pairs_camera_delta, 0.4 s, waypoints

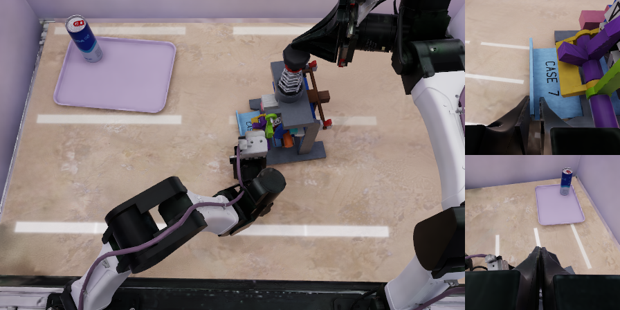R 114 -193 672, -97 -14 18, 20 -91 36, 0. L 28 -23 963, -13 -83 54, 99 -13 4, 8. Camera 907, -2 -37 -93

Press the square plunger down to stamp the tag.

R: position x=+0 y=+0 z=+0 rotation rx=+0.0 ry=-0.1 rz=-0.1 | L: position x=+2 y=-9 z=+2 rotation rx=-0.1 ry=-0.4 rz=-0.2 grip=-1
